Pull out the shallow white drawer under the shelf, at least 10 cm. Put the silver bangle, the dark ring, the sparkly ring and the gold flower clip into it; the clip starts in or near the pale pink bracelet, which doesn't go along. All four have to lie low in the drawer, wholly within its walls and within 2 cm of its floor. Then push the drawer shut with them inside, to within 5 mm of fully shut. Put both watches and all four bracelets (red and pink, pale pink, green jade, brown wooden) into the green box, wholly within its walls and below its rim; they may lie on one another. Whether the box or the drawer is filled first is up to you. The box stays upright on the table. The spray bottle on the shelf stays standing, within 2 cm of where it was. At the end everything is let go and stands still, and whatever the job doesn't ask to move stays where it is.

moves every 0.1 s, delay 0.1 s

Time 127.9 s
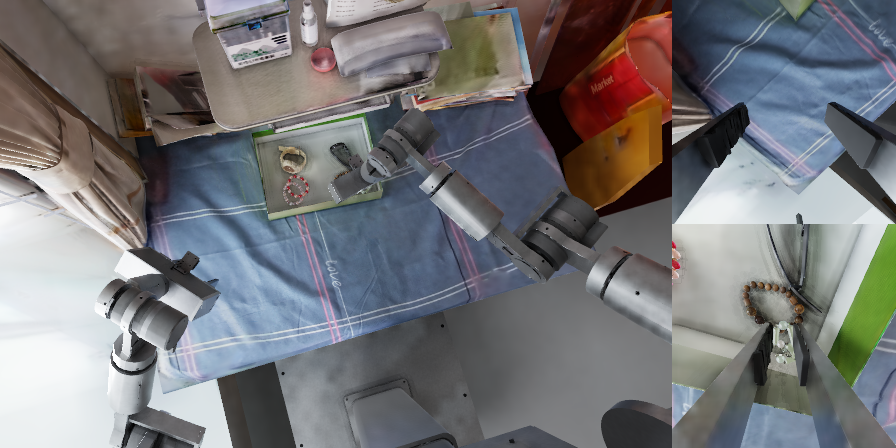C579 R519789333492598516588500548018e594719278 L435758276514597522584500446070e414741204

R500505500
R500504499
R500504499
R500504500
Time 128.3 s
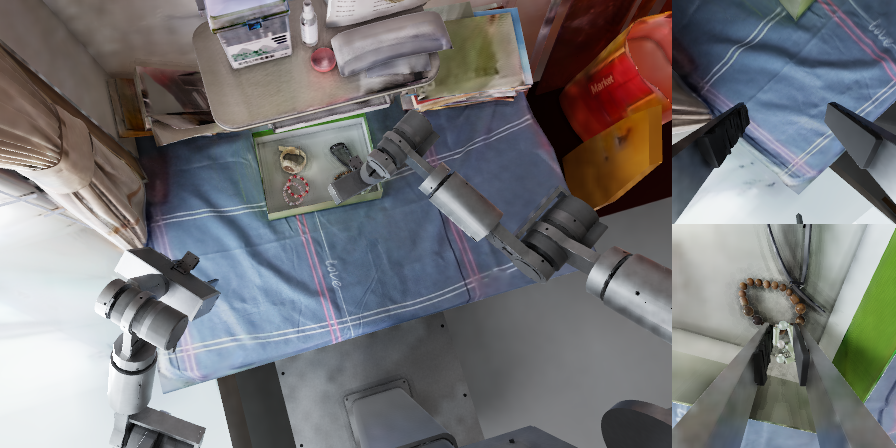C579 R519791333492598516588500548018e594719278 L435758276514597522584500446070e414741204

R500502500499500500514
R500500500500500500514
R500499501500500500505
hold
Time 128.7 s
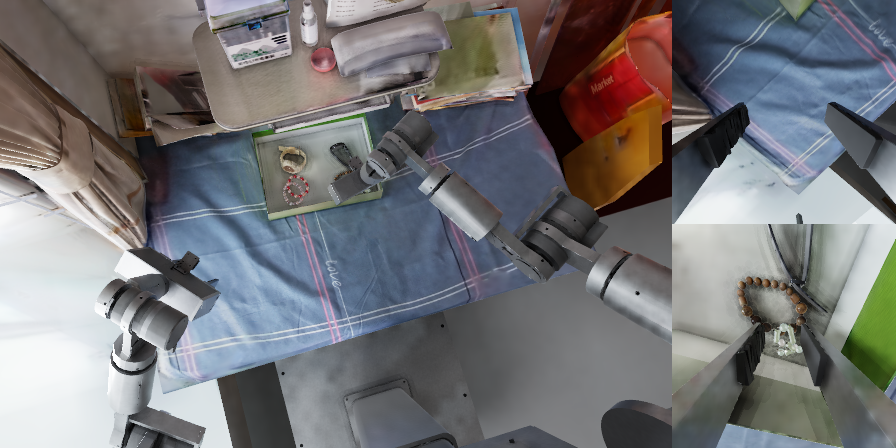C579 R519792333492598515588500548033e594719278 L435758276514597522584500446070e414741204

hold
hold
R500494500
R500488500
R500491500
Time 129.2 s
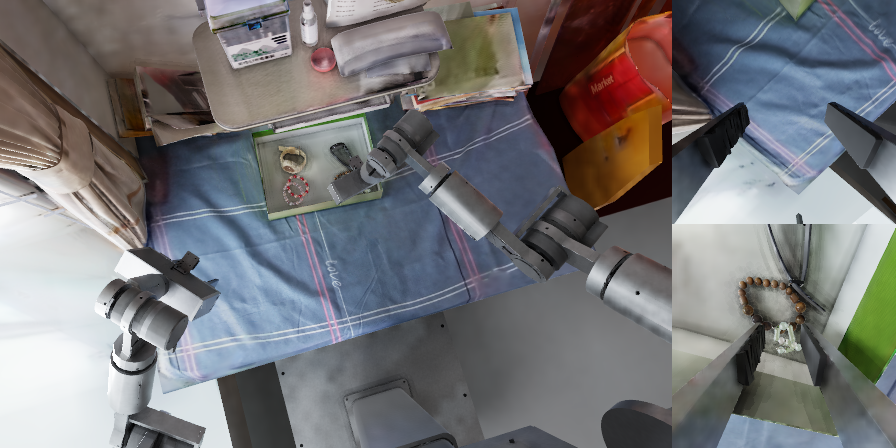C579 R519790332492599515588500548032e594719278 L435758276514597522584500446070e414741204

R500497500
hold
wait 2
R500496500e500501499
R500486499501499500500e501502498
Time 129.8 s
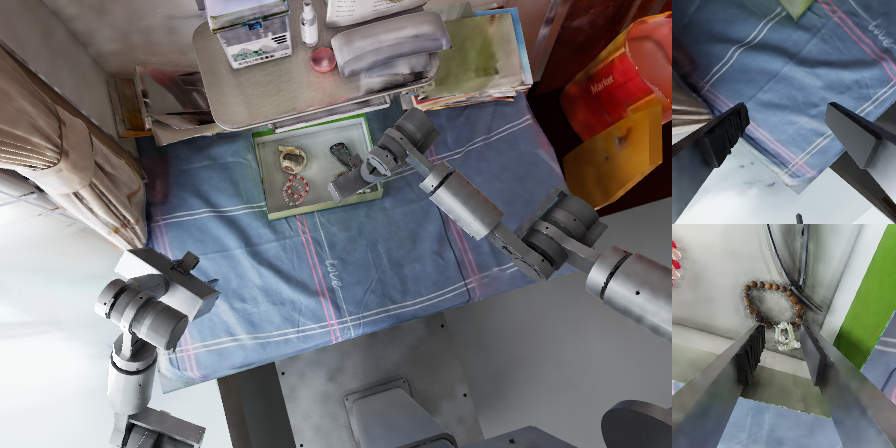C579 R519788333492599515588500548032e594719278 L435758276514597522584500446070e414741204

R501475496502497501500e503504497
R504466494502497501500e504506496
R507458492502497501500e504505496
R509455489502496502500e505506495
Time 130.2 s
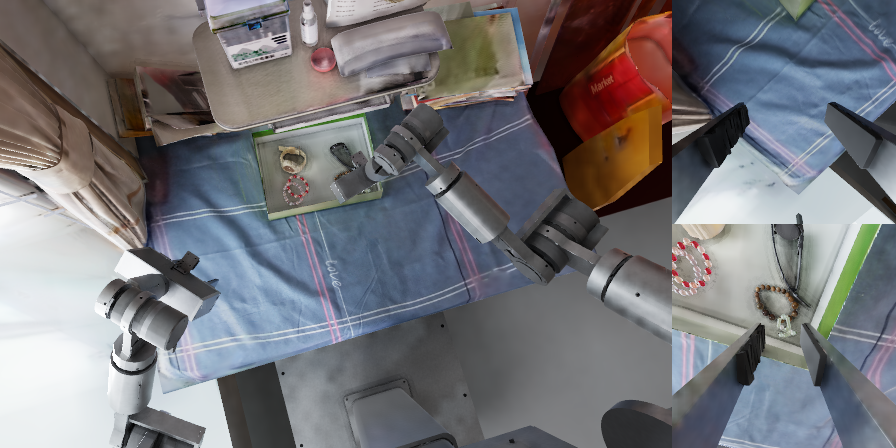C579 R521776330490598517586499551032e595720277 L435758276514597522584500446070e414741204

R513455485502496502500e505507494
R516457483503496502500e505507494
R516462484503497502500e505506495
R515469485502498501500e504504496
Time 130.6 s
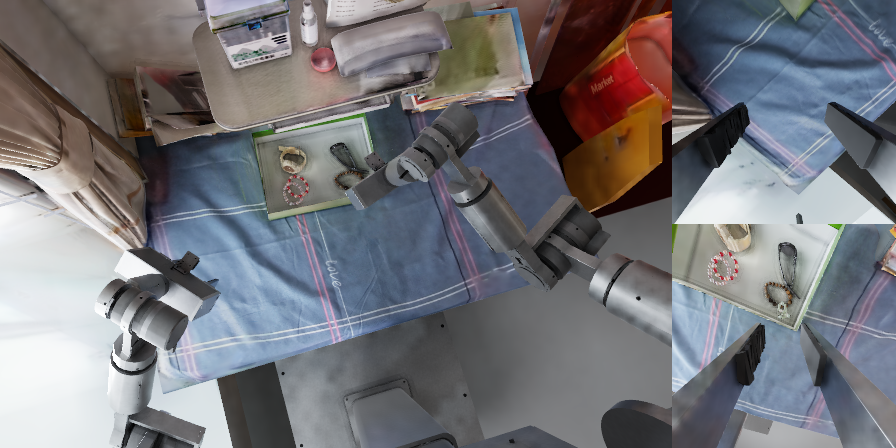C579 R527756323487597520583500556032e597723275 L435758276514597522584500446070e414741204

R513478487501498501500e503503497
R508488492e502503498
R503496497e501501499
hold
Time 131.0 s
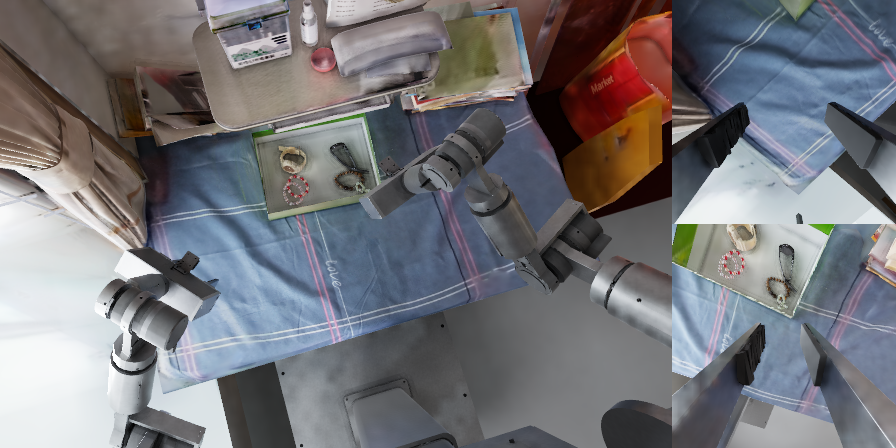C579 R532748319485597521581500558032e598724273 L435758276514597522584500446070e414741204

hold
hold
hold
hold
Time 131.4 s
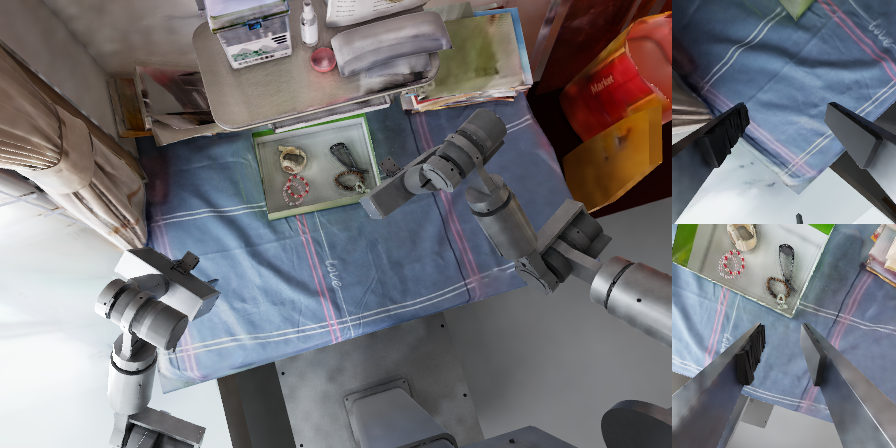C579 R532748319485597521581500558032e598724273 L435758276514597522584500446070e414741204

hold
hold
hold
hold
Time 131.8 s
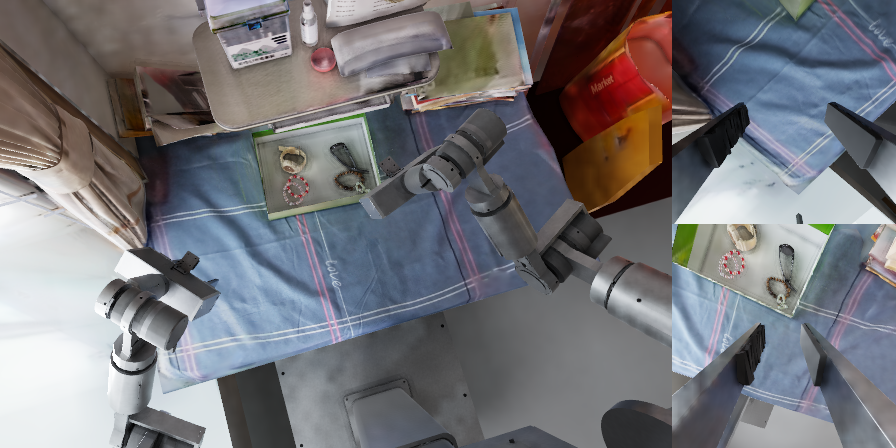C579 R532748319485597521581500558032e598724273 L435758276514597522584500446070e414741204

hold
hold
hold
hold
